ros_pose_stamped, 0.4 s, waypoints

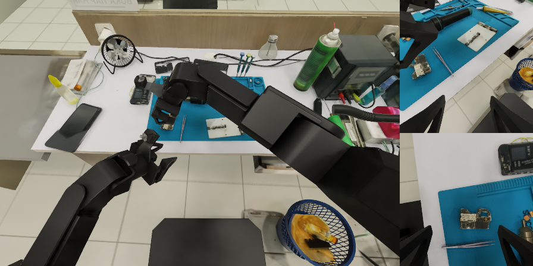R 567 152 105, 9 47 -88, 98 -17 1, 85. L 424 129 93, 58 -56 -59, -69 -73 1, 58. Base. Camera 218 26 569, 50 1 -87, 0 -100 -1
right_pose: {position: {x: 0.5674, y: 0.1525, z: 0.1053}, orientation: {x: -0.742, y: -0.624, z: -0.191, w: 0.155}}
right_gripper: {position: 0.0847}
left_pose: {position: {x: 0.4238, y: 0.1286, z: 0.0931}, orientation: {x: 0.829, y: -0.329, z: 0.419, w: 0.170}}
left_gripper: {position: 0.0583}
base: {forward: 0.0000, left: 0.0000, turn_left: 0.000}

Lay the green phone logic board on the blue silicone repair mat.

right_pose: {position: {x: 0.5674, y: 0.1497, z: 0.1084}, orientation: {x: -0.740, y: -0.624, z: -0.194, w: 0.157}}
right_gripper: {position: 0.0859}
left_pose: {position: {x: 0.4239, y: 0.1288, z: 0.0930}, orientation: {x: 0.829, y: -0.329, z: 0.418, w: 0.169}}
left_gripper: {position: 0.0599}
